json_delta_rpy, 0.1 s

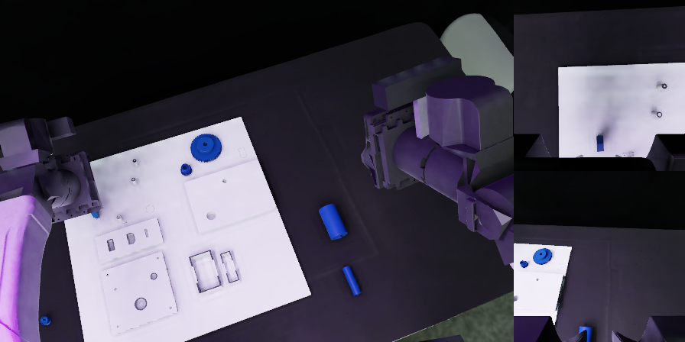R 340 -248 230, 76 1 -65, 1 -100 -1, 28. L 511 189 59, 43 -6 -90, -11 -99 1, 36. Camera 157 10 761, 39 -16 -91, -40 -92 -1

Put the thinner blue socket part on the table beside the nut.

{"left": {"position": {"x": 1.2, "y": -0.1, "z": -3.9}, "rotation": {"roll": 0.1, "pitch": 0.0, "yaw": 0.5}, "grip": 0.48}}
